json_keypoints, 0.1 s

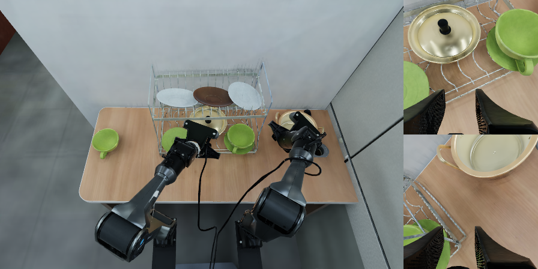R 302 -268 158, 50 1 -86, -61 -70 -37, 35. L 273 20 156, 55 -26 -79, -39 -92 4, 34. Camera -141 29 936, 51 -1 -86, 1 -100 1
{"right": {"points": [241.9, -269.7, 261.3, 319.2, -249.2, 167.7, 285.4, -287.6, 147.6]}, "left": {"points": [207.2, 51.9, 251.6, 262.3, -4.5, 157.3, 283.2, 44.9, 155.2]}}

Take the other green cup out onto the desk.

{"right": {"points": [264.0, -308.3, 261.0, 337.0, -300.4, 162.1, 290.0, -322.2, 141.4]}, "left": {"points": [215.9, -20.3, 240.9, 261.5, -77.2, 141.8, 285.8, -28.1, 139.9]}}
